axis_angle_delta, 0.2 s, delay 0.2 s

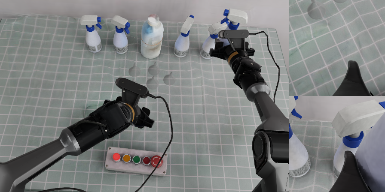R 557 -284 172, 89 4 -45, 5 -100 -1, 56. L 284 15 194, 48 -22 -85, -42 -91 0, 45. Camera -2 3 861, 44 -2 -90, 2 -100 3

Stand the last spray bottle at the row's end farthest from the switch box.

right position: 3.8 -6.1 -2.1; rotation: -0.03 -0.05 -1.00 6.8; gripper: 4.5
left position: -0.2 0.0 0.4; rotation: -0.86 0.22 -0.46 0.6; gripper: 4.5
